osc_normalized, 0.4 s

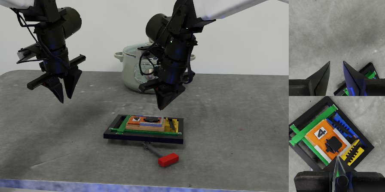R 306 -23 87, 24 22 -94, 70 -72 1, 0. L 305 221 101, 25 0 -97, 83 -52 22, 22. Camera -338 -46 368, 93 9 -37, 10 -99 0

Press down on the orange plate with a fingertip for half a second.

[-0.084, -0.234, 0.194, 0.000, 0.000, 0.000, 1.00, 0.000, 0.000, 0.000, 0.000, 0.000, 0.000, 0.50]
